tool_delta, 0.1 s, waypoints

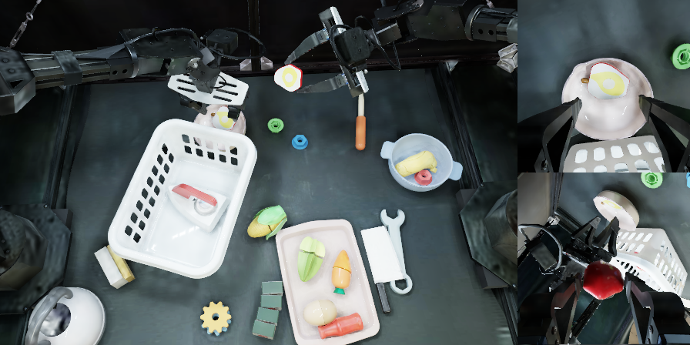R 54 604 492, -87 49 -11, 40 54 -74, 46. L -97 728 497, 14 97 19, 94 -7 -34, 61. Camera 791, -2 90 44, 100 2 0

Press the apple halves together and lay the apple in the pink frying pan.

R500500500500500500492 L498500504501498500501
